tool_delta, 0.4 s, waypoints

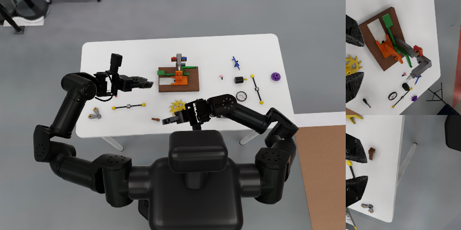R -46 1130 320, -64 77 2, -73 -60 -32, 23. L -121 1039 496, 73 60 33, 66 -49 -57, 45. Camera 1250, -1 95 30, 100 1 0

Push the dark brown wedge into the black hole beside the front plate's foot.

R509514522502502465501 L498495498501500499499
